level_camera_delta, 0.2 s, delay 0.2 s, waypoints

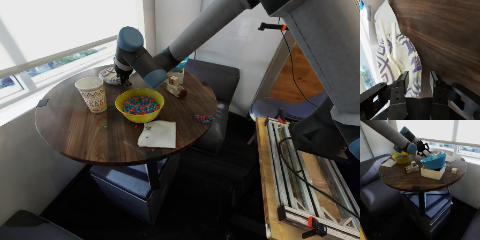R -259 334 645, -41 75 52, 46 66 -59, 36. Camera 377, 5 66 75, 100 -8 0

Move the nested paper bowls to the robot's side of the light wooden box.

R491511514500499500486
